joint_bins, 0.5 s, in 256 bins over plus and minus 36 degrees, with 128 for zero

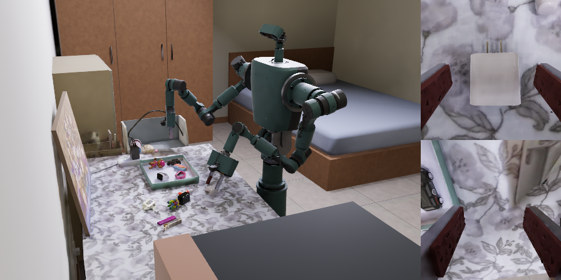R joints 141 -82 61 89 35 -129 -130, 420 -378 135, 0 -1 -100, -22 -98 1, 43. L joints -76 -121 156 -95 57 103 -60, 356 96 45, 48 15 -86, 27 -96 -1, 60. Camera 949 1675 872, -32 -88 -34, -94 35 0

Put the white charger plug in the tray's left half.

128 128 128 128 128 128 128 127 137 122 117 133 137 112 134 175
